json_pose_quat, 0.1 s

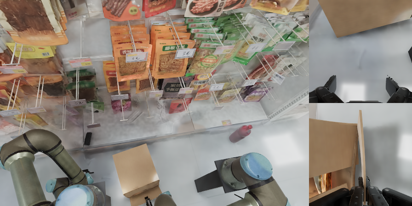R -19 70 65, 69 13 -71, -70 -13 -71, 5. L 177 432 56, 8 -66 -75, -100 -5 -7, 88. Camera -61 162 1539, 47 -17 -86, -19 -98 9
{"right": {"position": [-0.019, 0.070, 0.065], "rotation": [0.293, -0.709, 0.593, -0.245], "gripper": 0.005}, "left": {"position": [0.177, 0.432, 0.056], "rotation": [0.219, 0.667, -0.655, 0.279], "gripper": 0.088}}

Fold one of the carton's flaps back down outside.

{"right": {"position": [-0.020, 0.071, 0.069], "rotation": [0.293, -0.709, 0.592, -0.245], "gripper": 0.000}}
